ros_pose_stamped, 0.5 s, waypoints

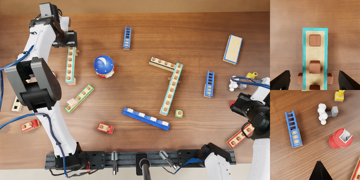R 202 -364 193, 50 -27 -82, -47 -89 1, 0. L 535 334 67, 36 1 -93, 3 -100 0, 56. Camera 61 29 780, 30 -1 -95, -2 -100 0
right_pose: {position: {x: 0.2019, y: -0.3637, z: 0.1927}, orientation: {x: 0.926, y: -0.228, z: 0.291, w: 0.075}}
right_gripper: {position: 0.0000}
left_pose: {position: {x: 0.5347, y: 0.3341, z: 0.0674}, orientation: {x: -0.983, y: -0.016, z: -0.181, w: 0.005}}
left_gripper: {position: 0.0560}

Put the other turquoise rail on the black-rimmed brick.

right_pose: {position: {x: 0.2022, y: -0.3636, z: 0.1926}, orientation: {x: 0.926, y: -0.228, z: 0.290, w: 0.076}}
left_pose: {position: {x: 0.5274, y: 0.3318, z: 0.0395}, orientation: {x: -0.986, y: -0.016, z: -0.164, w: 0.004}}
left_gripper: {position: 0.0556}
